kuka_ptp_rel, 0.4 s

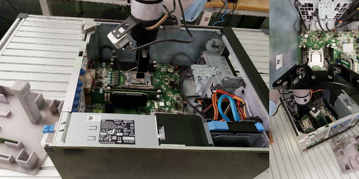R joints 58 -105 141 -127 -89 58, 335 -47 74, 0 0 -100, 100 0 0, 64. Camera 810 -105 492, -67 7 -73, 2 100 8

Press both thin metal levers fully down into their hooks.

PTP_REL {A1 0.14, A2 1.47, A3 0.95, A4 -2.42, A5 0.00, A6 0.13}
GRIP(63.9)
